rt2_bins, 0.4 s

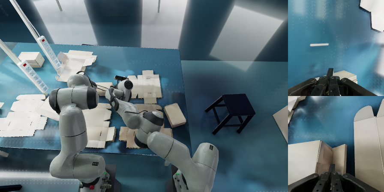R 709 256 33, 46 43 -78, 12 -90 -42, 0. L 696 480 44, 50 3 -87, 87 7 50, 0. Camera -138 -7 1170, 56 0 -83, 1 -100 1

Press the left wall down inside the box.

0 128 132 127 128 128 128 255 128 128 128 128 128 128 254
